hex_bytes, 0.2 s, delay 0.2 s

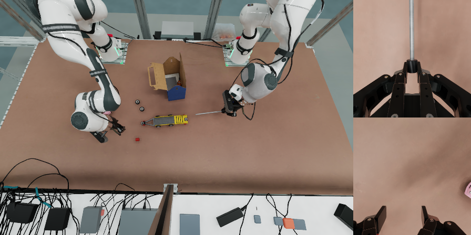R -359 852 237, 4 98 21, -74 -11 66, 60. L 318 834 327, -24 97 0, -11 -3 99, 20. Camera 932, 1 95 32, 100 -1 0

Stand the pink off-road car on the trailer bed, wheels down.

7909517F978379A6423F08057FD801802809807FFE
